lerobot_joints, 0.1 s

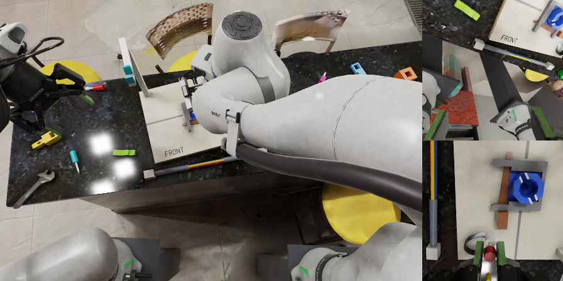R joints 62 3 -28 -134 6 140 -78, 433 -5 166, 3 7 -100, 94 34 5, 14. L joints 29 -32 -9 -142 -24 93 -11, 322 315 323, -13 -42 -90, 66 -71 23, 85. Camera 75 5 917, 32 2 -95, 4 -100 -1
{"right_j1.pos": 62.1, "right_j2.pos": 2.8, "right_j3.pos": -27.9, "right_j4.pos": -133.7, "right_j5.pos": 5.8, "right_j6.pos": 139.7, "right_j7.pos": -78.1, "right_grip.pos": 16, "left_j1.pos": 29.2, "left_j2.pos": -31.8, "left_j3.pos": -8.6, "left_j4.pos": -142.3, "left_j5.pos": -24.2, "left_j6.pos": 92.8, "left_j7.pos": -11.1, "left_grip.pos": 99}

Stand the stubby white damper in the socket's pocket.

{"right_j1.pos": 62.4, "right_j2.pos": 12.3, "right_j3.pos": -26.5, "right_j4.pos": -122.9, "right_j5.pos": 9.4, "right_j6.pos": 134.8, "right_j7.pos": -77.1, "right_grip.pos": 0, "left_j1.pos": 29.3, "left_j2.pos": -32.0, "left_j3.pos": -8.5, "left_j4.pos": -142.6, "left_j5.pos": -24.1, "left_j6.pos": 92.6, "left_j7.pos": -10.8, "left_grip.pos": 99}
